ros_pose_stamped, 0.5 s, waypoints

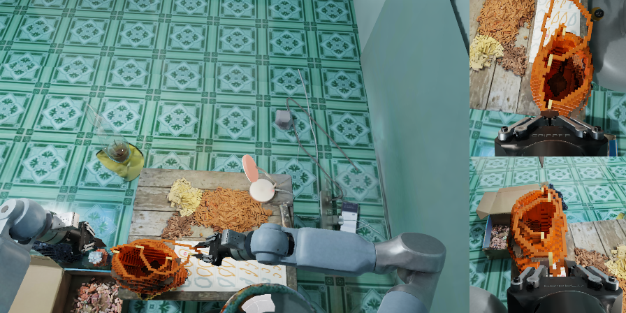R 298 169 217, 7 71 -70, 100 -9 1, 24. L 296 441 242, 4 -34 -94, -99 -12 0, 0. Camera 43 36 1321, 47 2 -88, 5 -100 0
right_pose: {position: {x: 0.2980, y: 0.1686, z: 0.2174}, orientation: {x: -0.681, y: -0.622, z: -0.288, w: 0.258}}
right_gripper: {position: 0.0236}
left_pose: {position: {x: 0.2964, y: 0.4406, z: 0.2421}, orientation: {x: 0.738, y: -0.652, z: 0.129, w: 0.116}}
left_gripper: {position: 0.0000}

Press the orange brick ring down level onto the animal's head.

right_pose: {position: {x: 0.2921, y: 0.2201, z: 0.2137}, orientation: {x: -0.682, y: -0.618, z: -0.290, w: 0.263}}
right_gripper: {position: 0.0000}
left_pose: {position: {x: 0.2966, y: 0.4406, z: 0.2422}, orientation: {x: 0.739, y: -0.651, z: 0.133, w: 0.115}}
